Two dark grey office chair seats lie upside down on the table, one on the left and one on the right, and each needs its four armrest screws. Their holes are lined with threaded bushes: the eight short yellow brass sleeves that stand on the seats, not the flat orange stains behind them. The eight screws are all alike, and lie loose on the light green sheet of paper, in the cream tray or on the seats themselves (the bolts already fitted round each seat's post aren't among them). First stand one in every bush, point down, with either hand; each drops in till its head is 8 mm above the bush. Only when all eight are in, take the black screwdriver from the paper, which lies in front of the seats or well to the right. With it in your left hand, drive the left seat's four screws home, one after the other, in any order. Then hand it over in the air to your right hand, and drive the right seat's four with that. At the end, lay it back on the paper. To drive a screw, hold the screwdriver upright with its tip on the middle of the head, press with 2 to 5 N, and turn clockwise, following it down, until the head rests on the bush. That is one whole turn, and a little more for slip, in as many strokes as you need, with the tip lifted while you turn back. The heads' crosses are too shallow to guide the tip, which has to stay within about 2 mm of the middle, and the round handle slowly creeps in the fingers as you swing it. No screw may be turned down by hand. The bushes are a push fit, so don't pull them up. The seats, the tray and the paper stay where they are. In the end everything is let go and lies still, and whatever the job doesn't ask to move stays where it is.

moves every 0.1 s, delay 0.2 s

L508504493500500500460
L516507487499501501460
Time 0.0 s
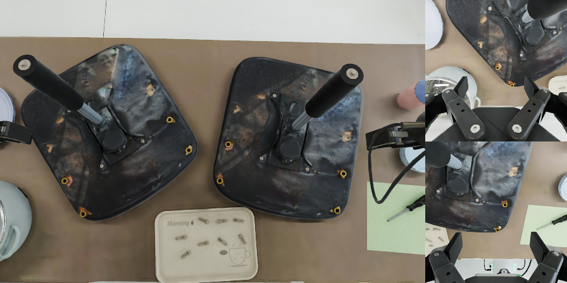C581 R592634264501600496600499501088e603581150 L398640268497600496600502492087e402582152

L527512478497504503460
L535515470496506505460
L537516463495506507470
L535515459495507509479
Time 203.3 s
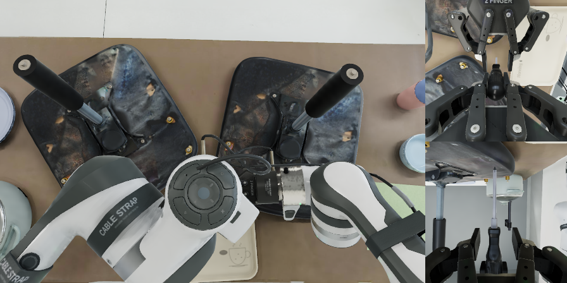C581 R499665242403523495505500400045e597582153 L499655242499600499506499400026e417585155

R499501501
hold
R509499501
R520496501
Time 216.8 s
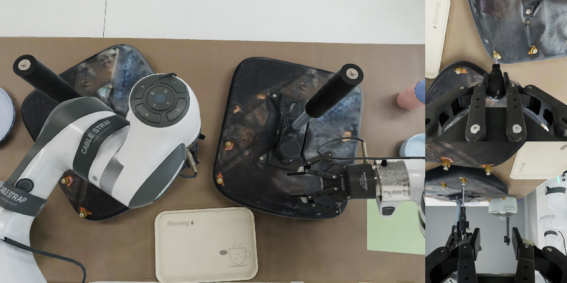C581 R548659245409542495505499400045e604580140 L487664270499600500460500592026e422591169

hold
hold
hold
hold
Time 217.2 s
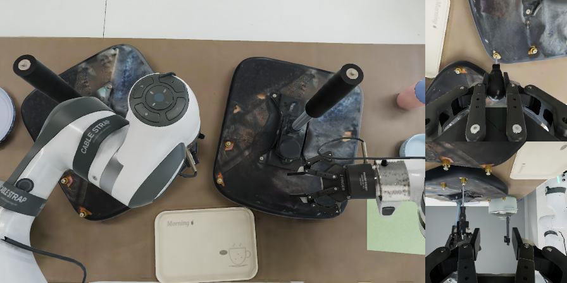C581 R548659245409542495505499400045e604580140 L487664270499600500459500591026e422591169

hold
hold
hold
hold
L500501500
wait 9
L499496499
L499491499
L499490499
L499489499
L499492498
L498494497
L498496496
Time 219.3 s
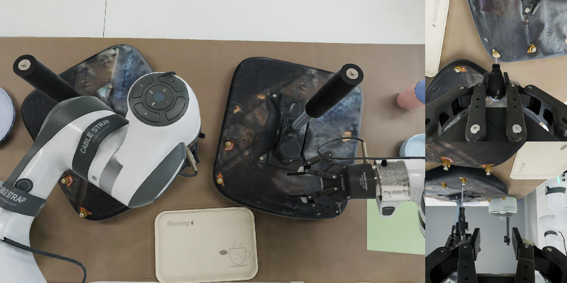C581 R548659245409542495505499400045e604580140 L487663270500600501459499591026e422591169

L498497496
L498497497
L498498497
L498498497
L498498497
L498498497
L498499497
L498499497
L499499498
hold
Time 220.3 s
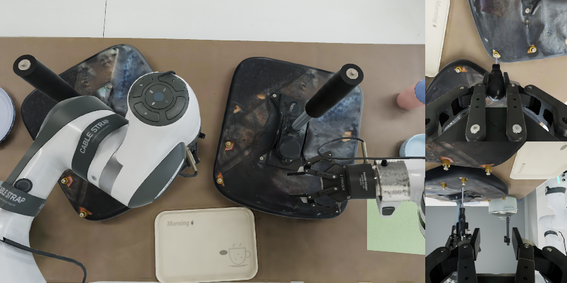C581 R548659245409542495505499400045e604580140 L487663270500600500459500591026e422591169

hold
L500500500
hold
hold
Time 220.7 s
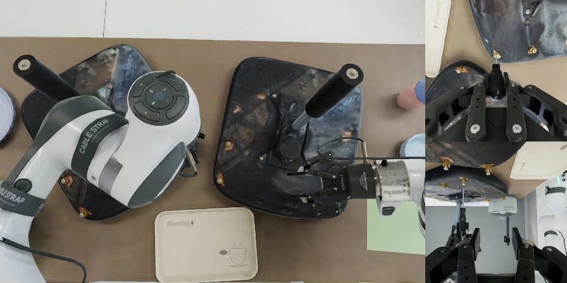C581 R548659245409542495505499400045e604580140 L487663270499600500459500591026e422591169

L500501500
L500502500
hold
L500502500
L500502500
L500503500
L500503500
L500503500
L500503500
L500504500
L500503500
L500503500
L500502501
hold
Le504500497
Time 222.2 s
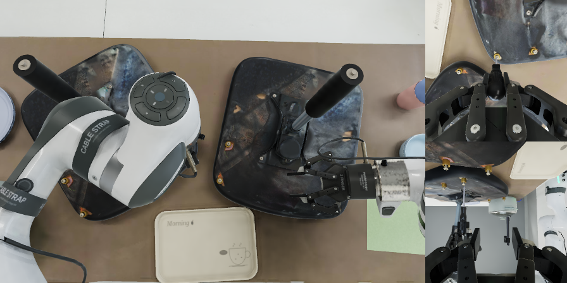C581 R548659245409542495505499400045e604580140 L486664269499600499459500591026e422591169

Le504500497
hold
hold
hold
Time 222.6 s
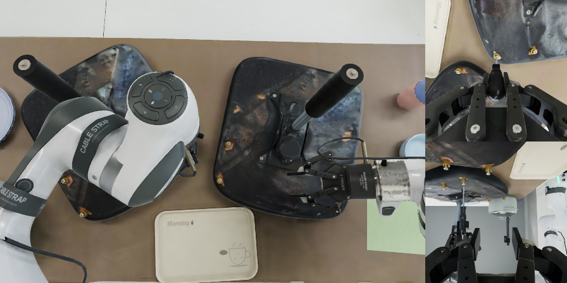C581 R548659245409542495505499400045e604580140 L486664270500600499459500591026e422591168

hold
hold
hold
hold
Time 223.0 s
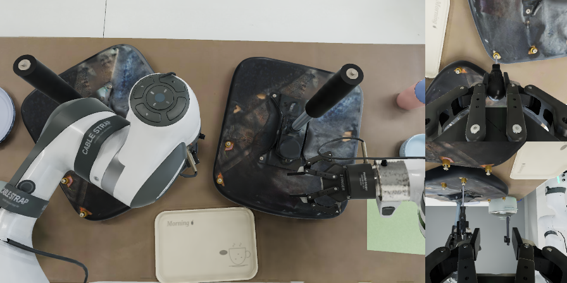C581 R548659245409542495505499400045e604580140 L487664270499600500459500591026e423591168

hold
hold
L500500499
hold
L500501499
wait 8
L500495499
L500490499
L500489499
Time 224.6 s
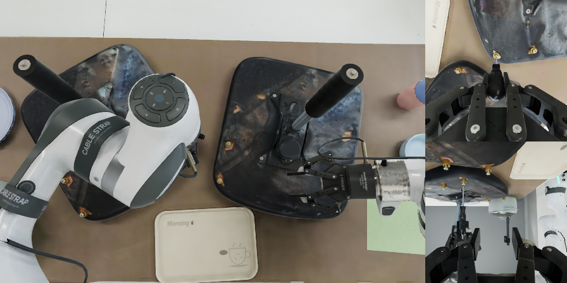C581 R548659245409542495505499400045e604580140 L487664270500600500459500591026e423591168

L500489500
L499491500
L499493500
L499495500
L499496499
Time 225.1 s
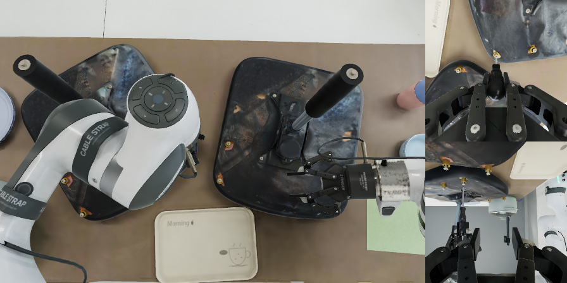C581 R548659245409542495505499400045e604580140 L487663270500600500460500591026e423591167

L499496500
L499496500
L499496500
L499497500
L499497500
L499497500
L499497500
L499498500
L500498501
L500498502
L501498502
L501500502
